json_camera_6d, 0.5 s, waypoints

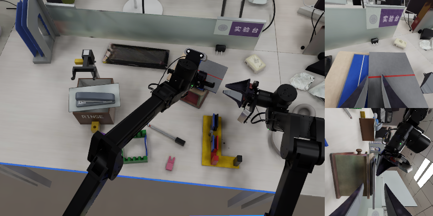R 229 -66 956, -96 -26 13, 0 -45 -89, 40. L 131 -132 980, 49 -41 77, 86 37 -35, 26. Camera 953, -1 -44 -90
{"right": {"position": [0.229, -0.066, 0.956], "rotation": [-0.291, 0.856, -0.426, -0.003, -0.446, -0.895], "gripper": 0.040}, "left": {"position": [0.131, -0.132, 0.980], "rotation": [0.140, -0.835, -0.531, 0.862, 0.367, -0.350], "gripper": 0.026}}

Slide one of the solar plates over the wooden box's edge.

{"right": {"position": [0.229, -0.066, 0.956], "rotation": [-0.328, 0.846, -0.421, -0.002, -0.446, -0.895], "gripper": 0.041}, "left": {"position": [0.129, -0.134, 0.979], "rotation": [0.144, -0.834, -0.532, 0.854, 0.376, -0.358], "gripper": 0.025}}
